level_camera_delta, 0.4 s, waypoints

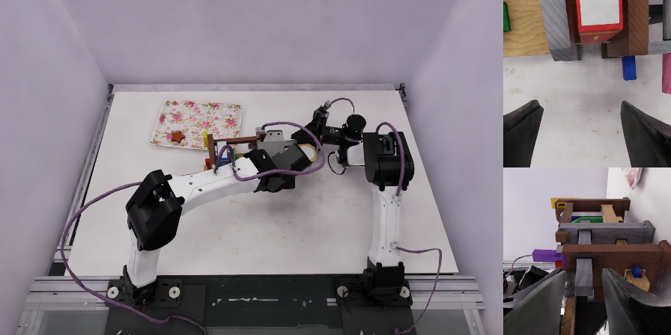R 140 852 635, -99 0 17, 0 100 -1, 34. L 54 831 477, -1 75 66, 100 -2 4, 78. Camera 952, 0 85 53, 100 0 0

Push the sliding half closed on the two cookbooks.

R500500500500500500499 L487514513507492503501
